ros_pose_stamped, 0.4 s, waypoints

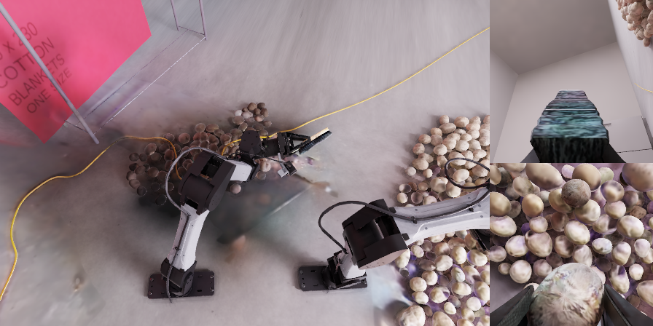R 42 -545 252, 7 -43 -90, -99 -14 -1, 45. L 380 -180 206, 6 -98 17, 36 -14 -92, 23. Camera -166 25 929, 55 0 -84, -4 -100 -2
right_pose: {position: {x: 0.0417, y: -0.5453, z: 0.2519}, orientation: {x: 0.736, y: -0.639, z: 0.170, w: 0.144}}
right_gripper: {position: 0.0452}
left_pose: {position: {x: 0.3798, y: -0.1796, z: 0.2063}, orientation: {x: 0.095, y: 0.638, z: -0.747, w: 0.160}}
left_gripper: {position: 0.0227}

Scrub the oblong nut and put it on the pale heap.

right_pose: {position: {x: 0.0644, y: -0.5834, z: 0.2051}, orientation: {x: 0.872, y: -0.456, z: 0.115, w: 0.137}}
right_gripper: {position: 0.0000}
left_pose: {position: {x: 0.3514, y: -0.1753, z: 0.1782}, orientation: {x: -0.097, y: 0.618, z: -0.777, w: 0.068}}
left_gripper: {position: 0.0000}
